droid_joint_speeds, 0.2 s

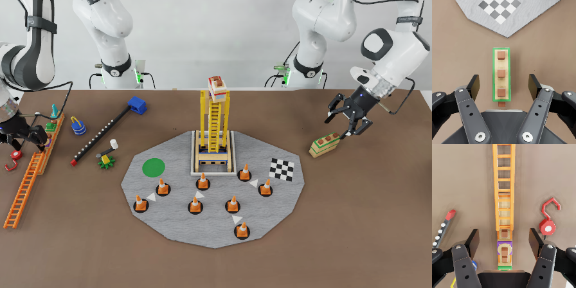R joints -39 1 18 -132 0 133 -18, 483 -582 88, 0 1 -100, -3 -100 -1, 71. L joints -50 -36 60 -158 0 147 74, 424 391 103, 22 -46 -86, -90 -43 0, 72. Camera 1055 -45 890, -59 4 -81, 3 100 3

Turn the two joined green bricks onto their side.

[0.00, 0.00, 0.00, 0.00, 0.00, 0.00, 0.00, 0.19, 0.02, 0.03, -0.03, 0.01, -0.05, -0.01, 0.05, 0.19]
